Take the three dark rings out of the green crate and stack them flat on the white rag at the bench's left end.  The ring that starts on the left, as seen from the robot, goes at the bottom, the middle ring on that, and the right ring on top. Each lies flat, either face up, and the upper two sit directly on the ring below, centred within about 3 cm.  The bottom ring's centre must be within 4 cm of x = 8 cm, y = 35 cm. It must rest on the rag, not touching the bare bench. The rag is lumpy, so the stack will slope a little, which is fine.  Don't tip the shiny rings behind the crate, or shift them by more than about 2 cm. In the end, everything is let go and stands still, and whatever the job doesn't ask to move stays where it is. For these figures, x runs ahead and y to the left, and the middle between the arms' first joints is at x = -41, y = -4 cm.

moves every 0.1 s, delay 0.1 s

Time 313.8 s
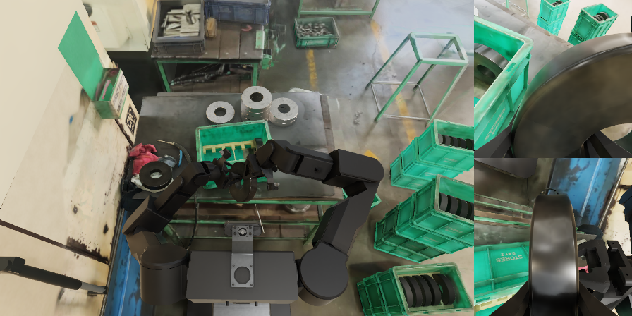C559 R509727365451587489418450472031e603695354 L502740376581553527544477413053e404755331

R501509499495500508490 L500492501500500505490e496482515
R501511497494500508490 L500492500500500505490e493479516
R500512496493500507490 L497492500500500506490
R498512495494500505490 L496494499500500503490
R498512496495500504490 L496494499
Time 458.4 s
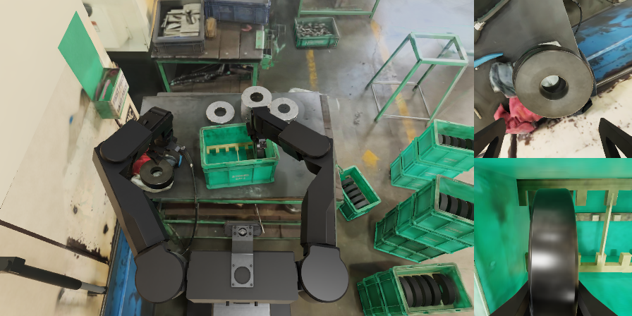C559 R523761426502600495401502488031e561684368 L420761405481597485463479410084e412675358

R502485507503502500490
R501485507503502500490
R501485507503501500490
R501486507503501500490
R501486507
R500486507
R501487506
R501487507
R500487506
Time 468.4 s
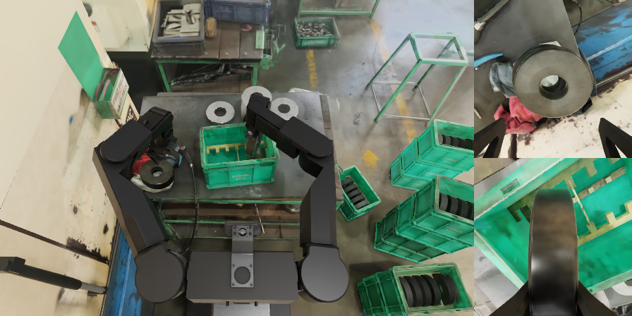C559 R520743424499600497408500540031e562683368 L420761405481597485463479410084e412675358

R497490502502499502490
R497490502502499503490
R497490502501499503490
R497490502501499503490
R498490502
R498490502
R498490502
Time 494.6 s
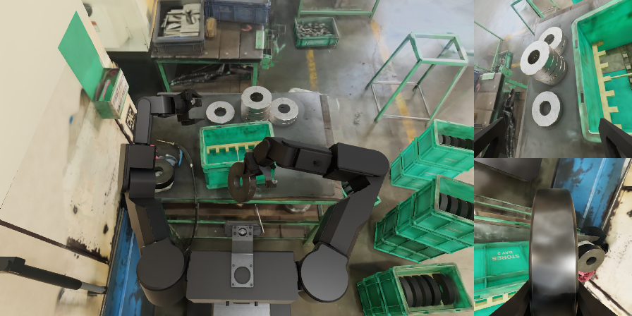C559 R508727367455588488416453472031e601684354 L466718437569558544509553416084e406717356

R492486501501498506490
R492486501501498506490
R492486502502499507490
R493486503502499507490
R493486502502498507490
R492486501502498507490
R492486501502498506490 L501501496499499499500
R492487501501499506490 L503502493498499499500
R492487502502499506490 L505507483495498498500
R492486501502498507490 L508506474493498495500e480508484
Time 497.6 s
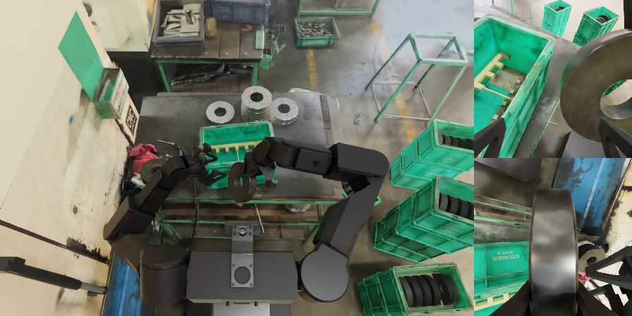C559 R508727367455588488416453472031e601684354 L486735380582549529543481412084e391749324

R492486501502498507490 L501500488499500499500
R492486501502498506490 L500501489498499499500
R492486501501498506490 L501500489499500499500
R492486502502498507490 L501499490
R492486503502499507490 L501500491499500499500
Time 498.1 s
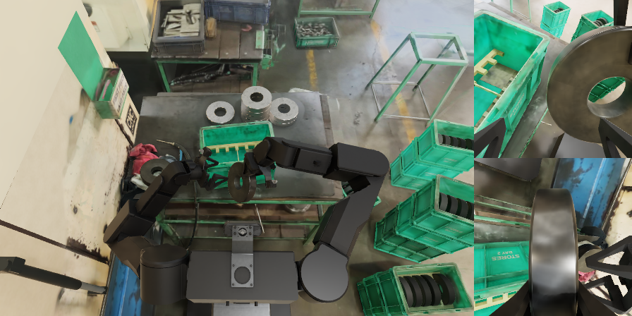C559 R508727367455588488416453472031e601684354 L487736376583548529544477413084e391750321

R492486502502499506490 L501500492
R492487501501499506490 L500500492
R492486501502498507490 L500498495
R492486502502498507490 L499498497
R492486501501498507490 L499498497
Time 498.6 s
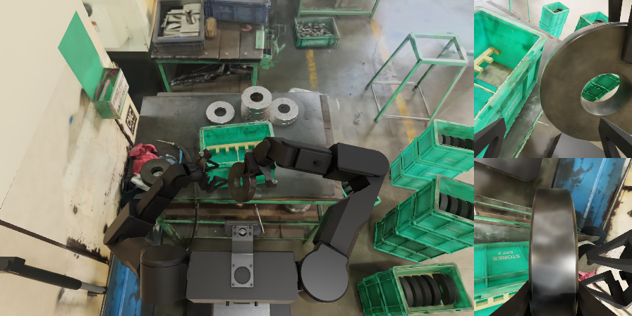C559 R508727367455588488416453472031e601684354 L487736374583548529544476413084e391751320

R492486501501498506490 L499498497
R492486502502498506490 L499498497
R492486502502499507490 L499498498
R492486503502499507490 L499499499
R492486501502498506490
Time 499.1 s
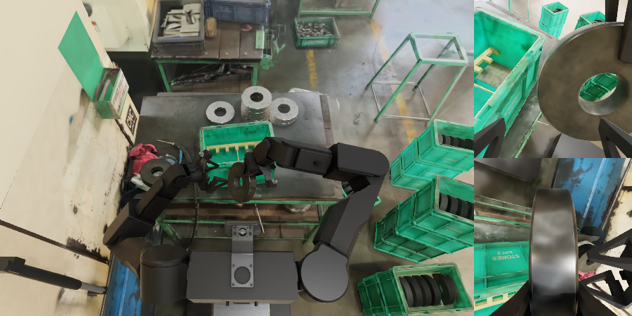C559 R508727367455588488416453472031e601684354 L487736373583548529544476413084e391751320

R492486501501498506490
R493486502502499507490
R493486503502499507490
R492486501501498506490
R492486501501498506490 L504500501
R492486502502499507490 L508500501
R493486503502499507490 L517502502
R492486501501498506490 L525502502500501500500
R492486501502498506490 L523499500
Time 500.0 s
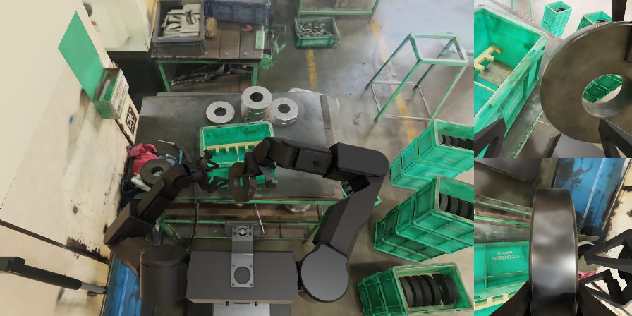C559 R508727367455588488416453472031e601684354 L489737374582548529545475414084e392752321

R492486502502499507490 L518500503
R492486502502499507490 L515504506
R492486501501498506490 L518504505
R492486501501498507490 L515503507
R492486502502499507490 L512503508
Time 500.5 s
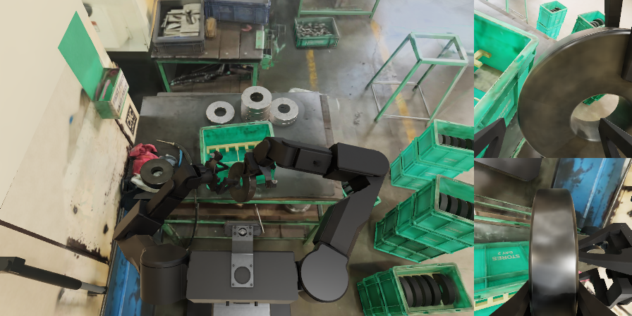C559 R508727367455588488416453472031e601684354 L496739373583548528543475413084e398755325

R492486502502498507490 L510503507
R492486501501498506490 L511502506
R492486502502498506490 L510502506
R492486502502499507490 L510502506501499500496
R493486503502499507490 L509501507
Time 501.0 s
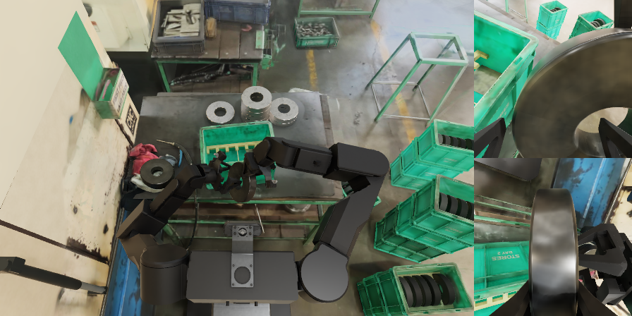C559 R508727367455588488416453472031e601684354 L499740375583548528544475413084e400756326

R492486501501498506490 L508501505
R492486501502498506490 L506500505
R492486502502499507490 L504499504500500500460
R493486502502499507490 L504499504501500500460
R492486501501498506490 L505498504501500500460
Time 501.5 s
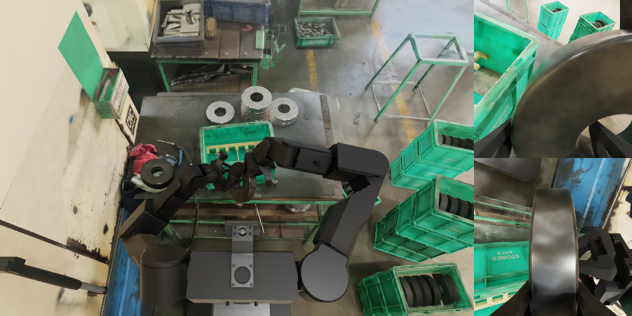C559 R508727367455588487416453472031e601684354 L500741376583548529544475414060e401756327

R492486501501498506490 L504499501501501500460
R488482502502498509490 L502496501501500499460
R488481502502498509490 L501495501501500499460
R489482502502498509490 L501497500
R490483502502498508490 L502498499
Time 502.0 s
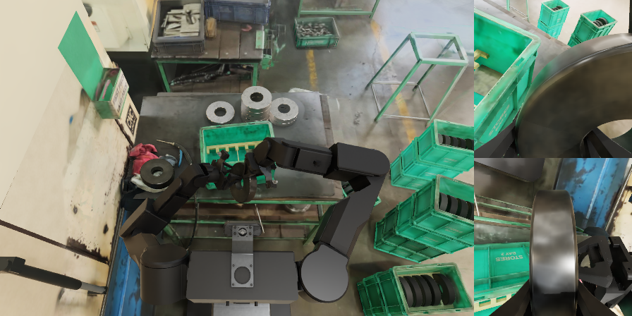C559 R509728367456589488415455473031e602684354 L501742376583549528544475414054e402756328

R490483502502498508490 L502498499
R489483502502498508490 L502498499
R490483502502498508490 L502498499
R490483502502498508490 L502498499
R490483502502498508490 L502498499
R490483502502498508490 L502498499
R490483502502498508490 L502498499
R490483501502498508490 L502498499
R489483502502498508490 L502498499
R489483501502498508490 L502498499
R490483502502498508490 L502498499
R492486502501498510490 L502496500500500502490
R494489502500498511490 L501494501500500504490
R495492501498499511490 L502492502500500504490
R497498499497499510490 L501493502500500504490
R498501498496499509490 L502493502500500504490
R498503498496499508490 L501492503500500504490
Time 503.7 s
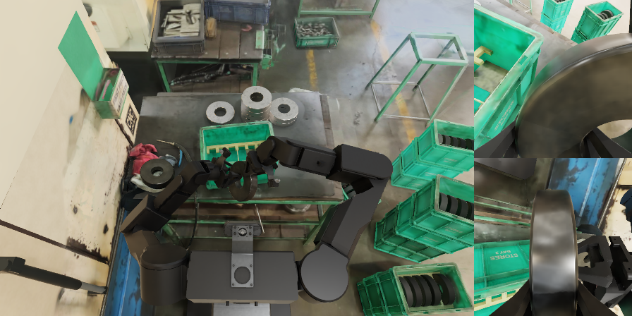C559 R510727368451586487418449473031e604686353 L501741377579555528546477414054e403754331

R497502498497499507490 L502492502e497486511
R498504497496499507490 L502492502501500502490e495484511
R498506497496499507490 L499492503501500504490
R497506497496500507490 L497492502501500503490
R496505497496500505490 L497491502
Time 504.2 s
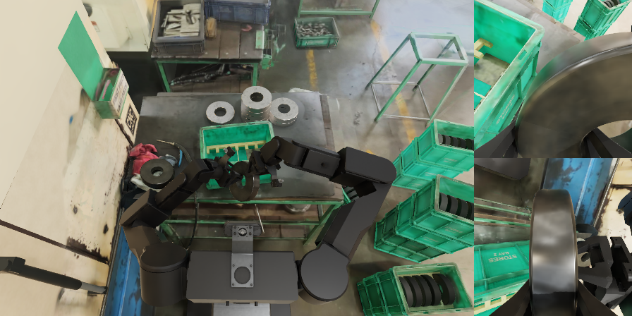C559 R511728368447583486421445474031e608689351 L502741377574562526548478415054e403750336

R495504496496499505490 L498490502e495490504
R495503496497499505490 L498489502e495490504
R495503496497499505490 L498489502
R495503496497499504490 L498489502
R497502496497499503490 L500489502503500498490
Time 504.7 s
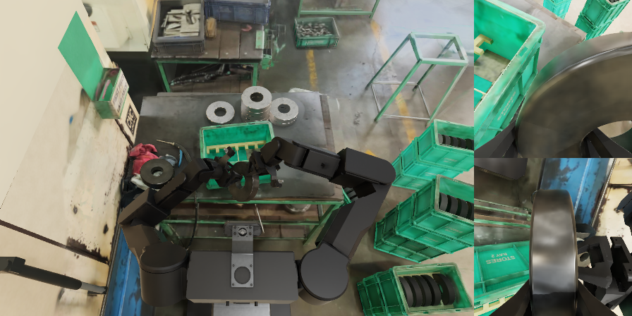C559 R511729368445582485422443475031e608691351 L501742377573563525548479415054e402748336

R498502497498499502490 L500489502503500498490
R498503497 L501491502
R499504496 L501493501
R500505496 L501494500
R500505496 L501494500
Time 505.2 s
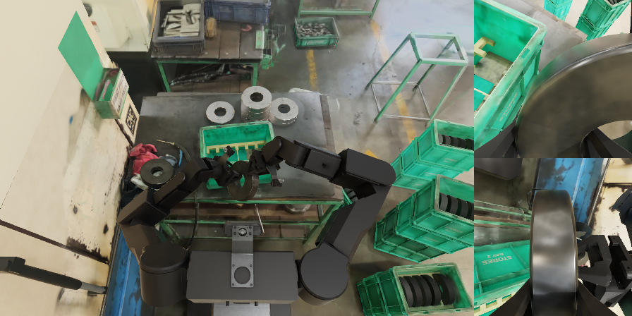C559 R511728368442580485423440476032e609692350 L501741377573563526548479415054e402747336

R500505497 L501494500
R500505497 L501494500
R500504498 L501495500
R500503498 L501495500
R500503498 L501495500
R500503498 L501495500
R500503499 L501495500
R500502499 L501495500
R500502499 L501495500
R500502499 L501495500
R500502499 L501495500
R500502499 L501495500
R500502499 L501495500
L501495500
L501495500
R500501499500500500540 L501495500
R500501499500500500540 L501495500
R500501499500500499539 L501495500
R501501501500501499518 L501495500
L501495501
L501494501
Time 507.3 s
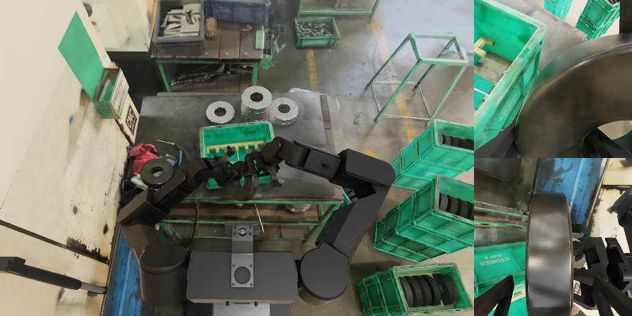C559 R510728368442580484424440475073e609692350 L501741377573563526548479415054e402747337

L501494501
L500495501
L500495501
L500495501
R503497501 L500495501
R505494502 L500495501
R511487504 L500495501
R517479507 L500495500
R523475514 L500495501
R527477519502504500500 L500495501
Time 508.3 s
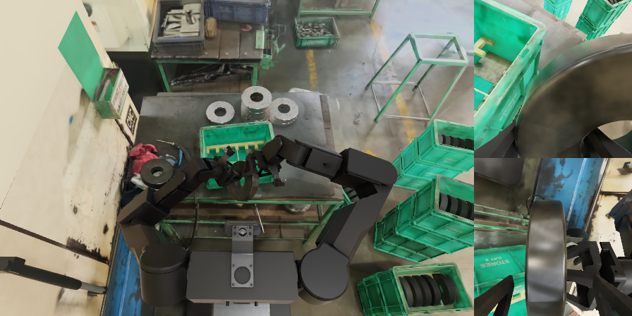C559 R512724366444580481424440473073e610690349 L501741377573563526548479415054e402747337

R530484525502505498500 L500495501
R532487526502505498500 L500495500
R536495529501506497494 L500495501
R539502531501507496494 L500495501
R530503526500507497500 L500495501
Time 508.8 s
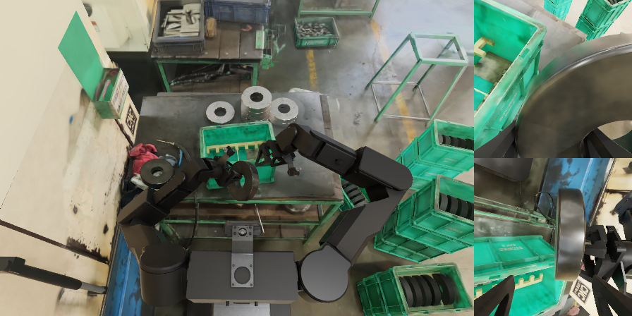C559 R524719374446582483423444471069e615684343 L501741377573563526548479415054e402747337

R527502523501506497500e508487489 L500495501
R525502521501504497500e506484490 L500495501
R527501521501506497500 L500495501
R523500518501506498500 L500495500
R520501515501505498494 L500495501
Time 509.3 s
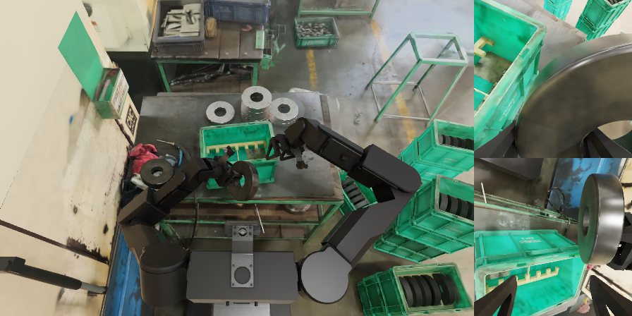C559 R533721381450585485419447473067e618680340 L501741377573563526548479415054e402747337

R518500514501504499494 L500495501
R518499513500504499500e504487492 L500495501
R518499513500505499500e503484492 L500495501
R518497513501505498500 L500495501
R515497510501505499500 L500495501
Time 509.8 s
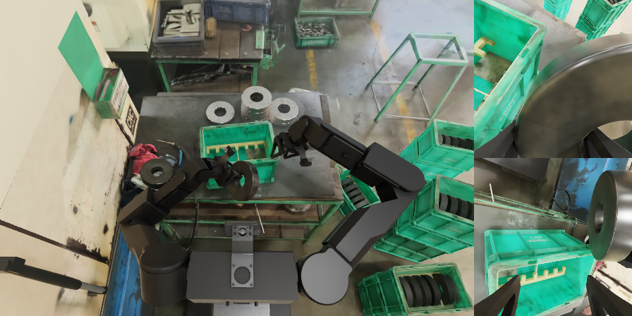C559 R537722384452586485418450473061e618677339 L501741377573563526548479415054e402747337

R514499509500504500500 L500495501
R515498510501504500500 L500495501
R515499511501504499500e503490493 L500495501
R513499508501504499500e502489494 L500495501
R511496507500504500500 L500495501
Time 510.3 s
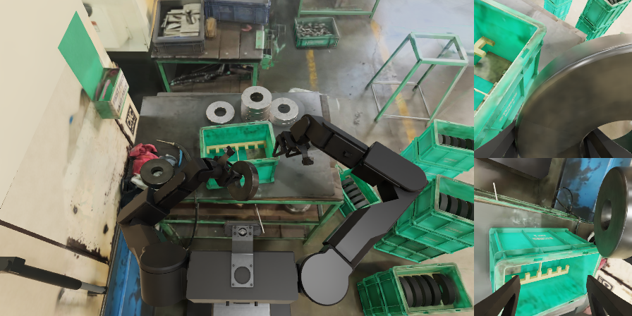C559 R539723385453587485417451473061e618676338 L501741377573563526548479415054e402747337

R508496506500503501500 L500495501
R509497506500504501500 L500495501
R509498505500504500500 L500495501
R507498504 L500495501
R504497503 L500495501
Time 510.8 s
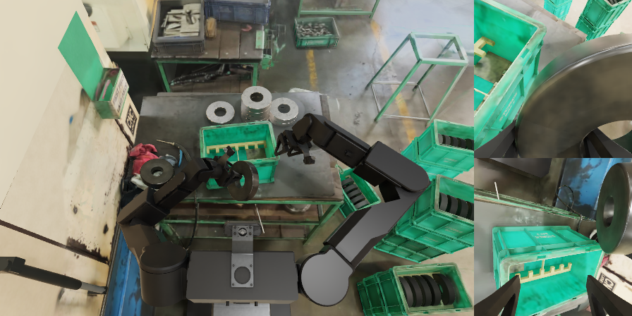C559 R541723386453587486417451475061e618674338 L501741377573563526548479415054e402747337

R502498502 L500495500
L500495501
L500495501
L500495500
L500495501
L500495501
L500496501
L499497502500500500490
L497498504500500502490
L495498506501501503490e492484506
L492497510502501504490e489478508
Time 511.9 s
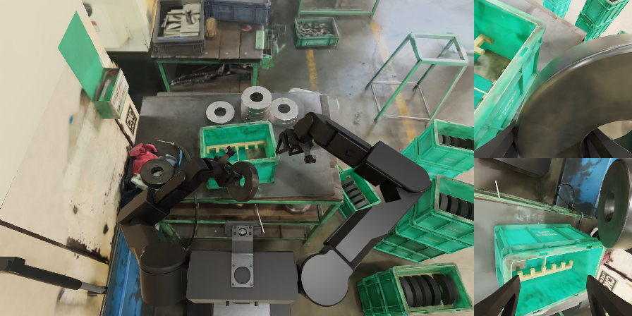C559 R541722387452587487416451476061e618674337 L501742377573564525548479415054e401746337

L488495513503502506490
L485496516502502507490
L485497518502502509490
L481497520503503511490
L479496523503504511490e487463510
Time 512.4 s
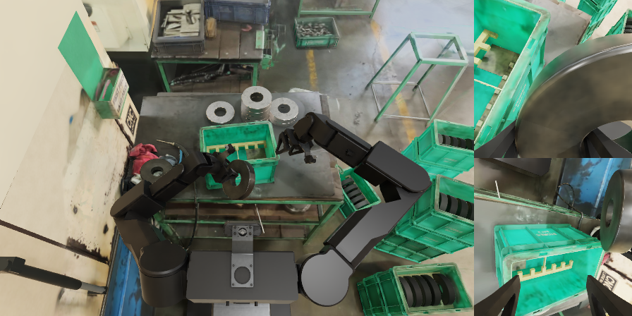C559 R541722387452587487416451476061e618674337 L497742380566572521542488410054e398737341

L476496525503504513490e486457511
L472495528505503515490
L471496530504502514490
L472496529503502513490e493461507
L470496528503502514490e492456507
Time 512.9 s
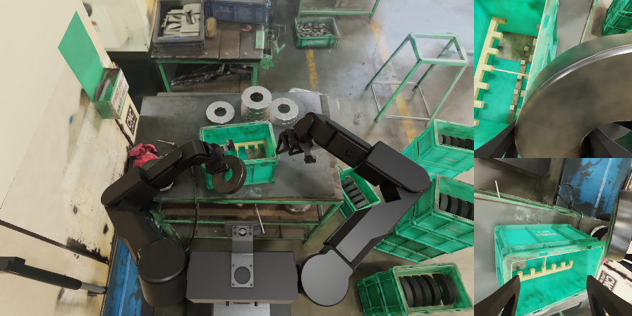C559 R541722387452587487416451476061e618674337 L489743387552584517529502404054e395722346

L465492530504502516490
L460492531504501514490
L456494531504501514490e492463499
L452494530504500515490e490458497
L447491530504500516490
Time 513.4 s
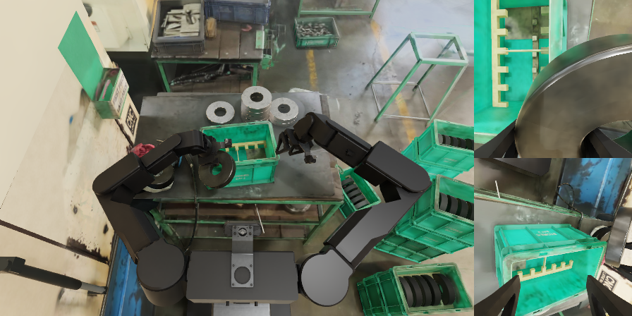C559 R541722387452587487416451476061e618674337 L478744394533593517511514402054e394707349

L460489526503496509490
L461490526504496509490
L457492524505501513490e496465496
L449491528506501517490e498458496
L444486531507500518490
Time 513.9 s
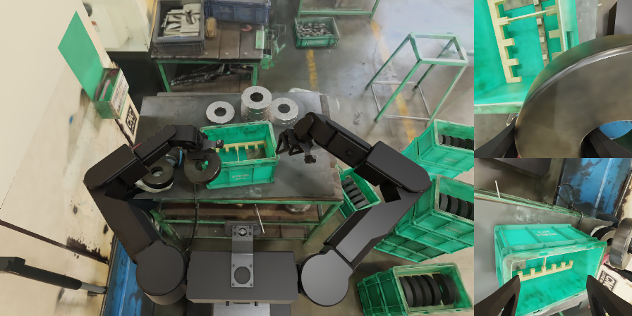C559 R541722387452587487416451476061e618674337 L466744399517597517494519402054e393696349

L441488534507498517490
L500500500500500500490
L500500500500500500490
L491498510501495501460
L487513511499492504466
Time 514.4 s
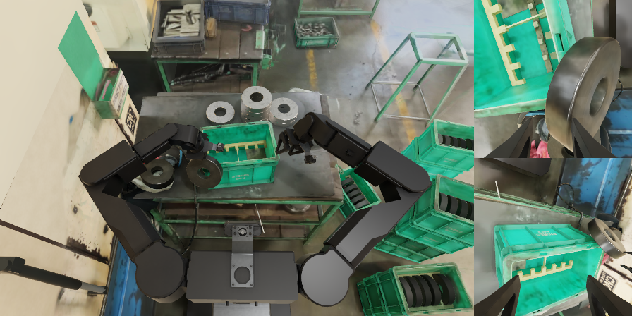C559 R541722387452587487416451476061e618674337 L468740398520596521486523404025e394690349

L482525505496493506485
L482533500494495507500
L481533501494495507500
L481533501494495507500
L481533501494495507500
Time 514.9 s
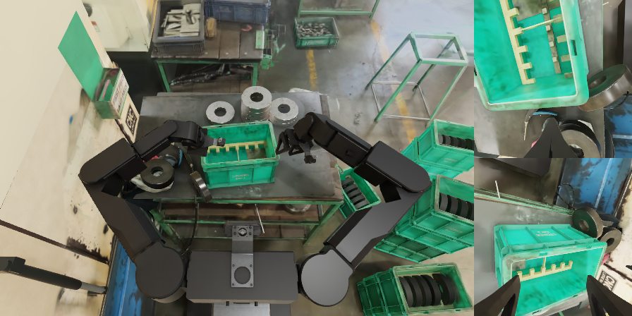C559 R541722387452587487416451476061e618674337 L469737400521595524489527404000e394688349

L480533501494495506500
L484527500495496504500
L488521499495497503500
L493510500498498502500
L496503501
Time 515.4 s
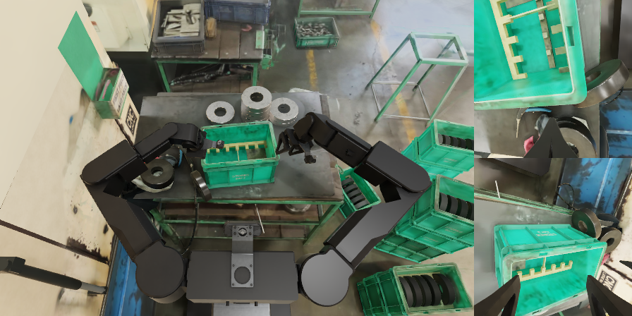C559 R541722387452587487416451476061e618674337 L466743400516597521491522403000e394691350

L497503499
L498503499
L498502500
L498501500
hold
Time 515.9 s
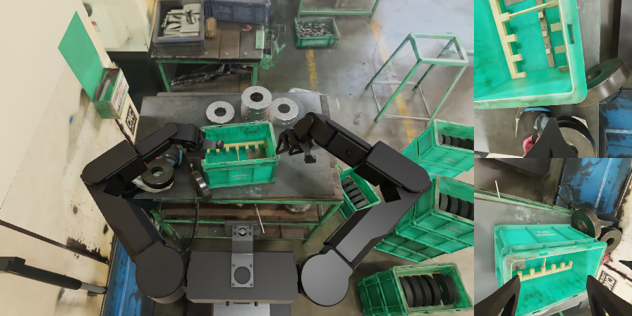C559 R541722387452587487416451476061e618674337 L466743400515597520492522403000e394691350

hold
L500501501e499501500
L504501501502501497500e499505500
L511502503503502494500e498511499
L516502502504503490500e497517499
L522498504507504486500e497521498
L525496503508505484500e496526496
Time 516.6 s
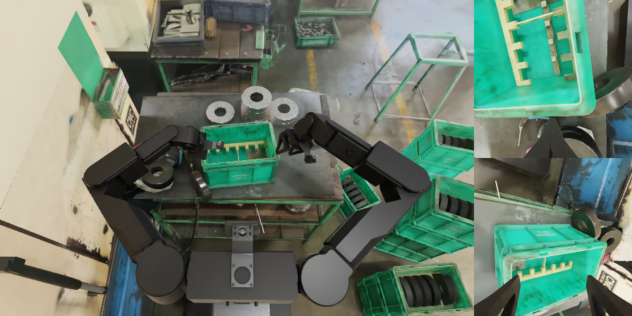C559 R541722387452587487416451476061e618674337 L469746403524594525492528404000e394696349

L526495502509506483500e496531495
L525493502511506481500e495534492
L524489502512506480500e495536490
L519487501512506480500e495538487
L513484503514505479500e495540483
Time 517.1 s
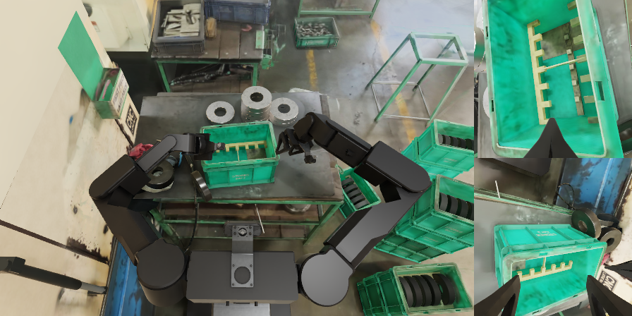C559 R541722387452587487416451476061e618674337 L479745406553576538496547412000e391712345

L507483502514504480500e495541480
L500483499515503481500e495541476
L493481499516503483500e495540473
L485483496515502485500e495538470
L478485497516501487500e496536468
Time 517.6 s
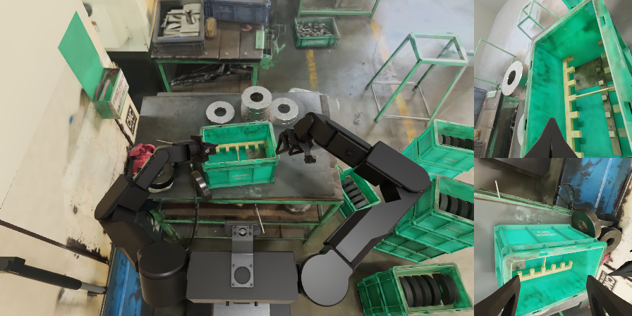C559 R541722387452587487416451476061e618674337 L479739408575543550509569428000e389732334

L473488494516500489500e496534465
L469493491513499492500e497531464
L466494488513499495500e497527463
L464495487513499497500e498524463
L463499485511498499500e498521463
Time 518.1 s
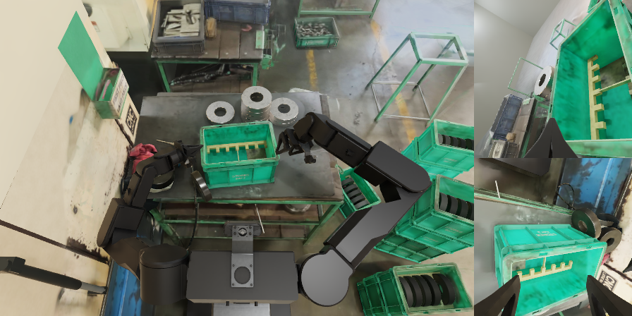C559 R541722387452587487416451476061e618674337 L464738406579519558518583447000e387748317

L464501484509498500500e499517465
L467502483508498502500e499514468
L470501484507498502500e499511472
L475501485506499502500e500509476
L479500487504499502500e500506481
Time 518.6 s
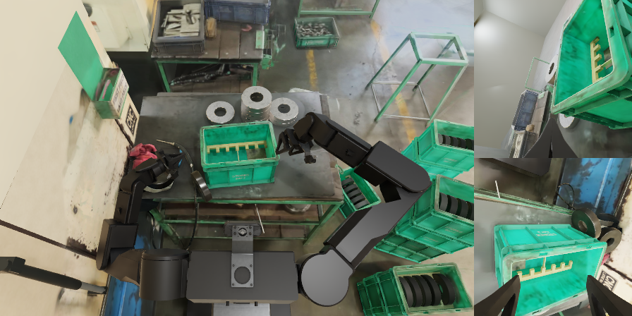C559 R541722387452587487416451476061e618674337 L447742399577514562517590459000e386756301

L485498491503499502500e500504486
L491496494503499501500e500502492
L497494496e500501496
L500495497
L500494499
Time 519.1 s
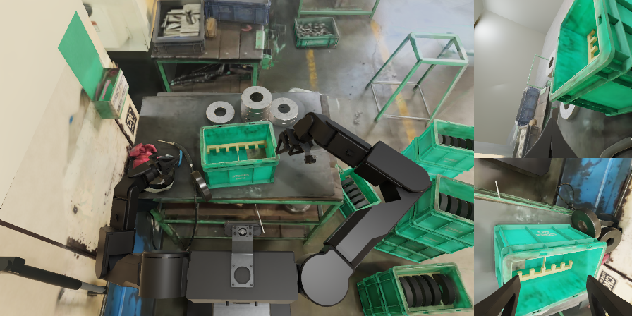C559 R541722387452587487416451476061e618674337 L441744396576514564515591461000e386758295

L500494499
L500494499
L500495499
L500497500
hold
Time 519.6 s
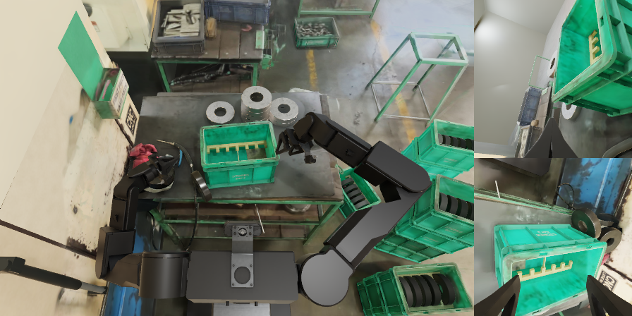C559 R541722387452587487416451476061e618674337 L441743396576514564515591462000e386758295

L501502499501501500540
L501506498502501500540
L503519494503502501540
L505530490503503501540
L507539487503503501540
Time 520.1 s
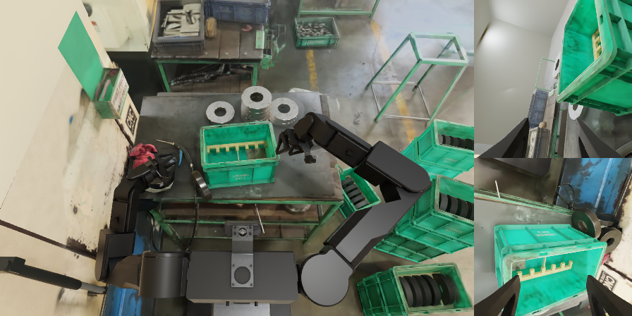C559 R541722387452587487416451476061e618674337 L441744394577510564513594470048e386758293

L509543487503503501530
L508537491501503499514
L509537492501503498500
L507541490503502500500
L508538491501502499500
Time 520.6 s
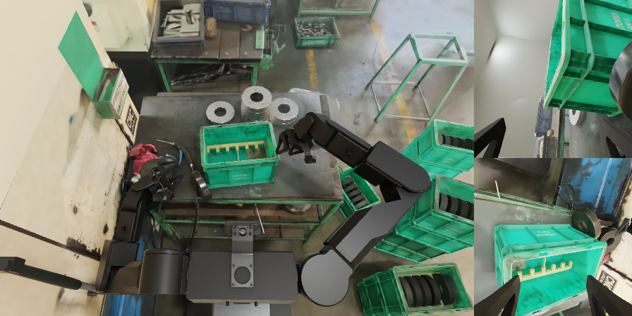C559 R541722387452587487416451476061e618674337 L442757389580506560507598481085e388762285

L509539490500503498500
L507536491503502500500
L506535492501501499500
L507533492500502498500
L507527494501501499500
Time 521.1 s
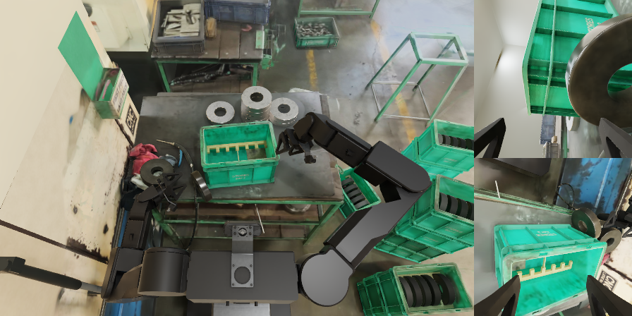C559 R541722387452587487416451476061e618674337 L445771384582502557505599489085e392766280

L506525495499501499500
L506521494498501499500
L505518497499500499500
L506516496500501498500
L507517496
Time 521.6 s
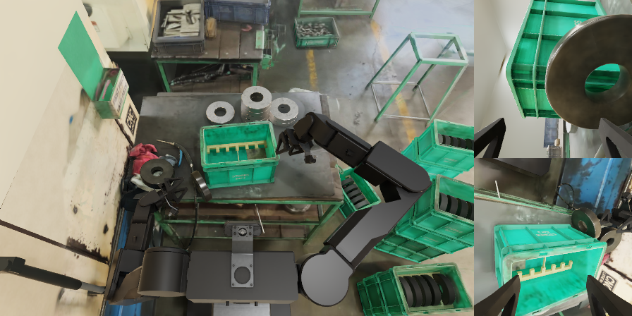C559 R541722387452587487416451476061e618674337 L445777383583501555504600493085e394768279

L506518496499500499500
L505514496
L506514497
L506514496499501499500
L506512497
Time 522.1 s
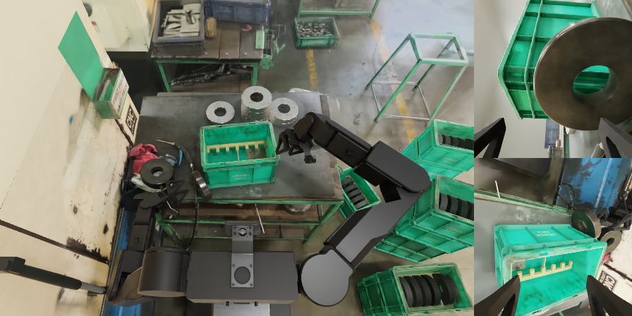C559 R541722387452587487416451476061e618674337 L445780382583500555503600495085e396769278

L505511498497500498500
L506508498
L506507498
L506507498
L506507498
L504506499
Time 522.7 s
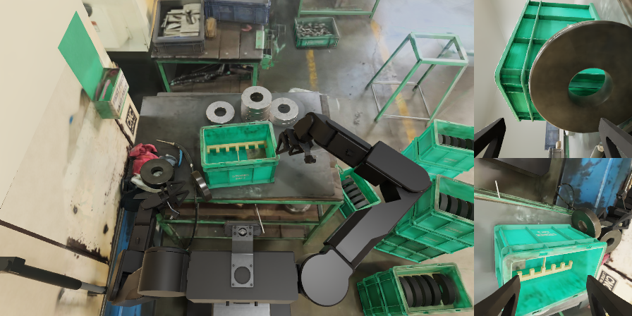C559 R541722387452587487416451476061e618674337 L446781381584500555504600494085e396769278

L501503499
L500501500
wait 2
L503499501
L505498502
L511495504500501501500
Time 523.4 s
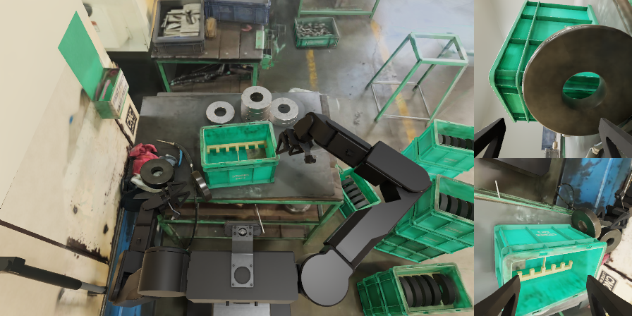C559 R541722387452587487416451476061e618674337 L447783381584500555505600492085e397770278

L515491507500501502500
L518487509501501503500
L518482511503502502500
L516482513505502501500
L514486513504501501500
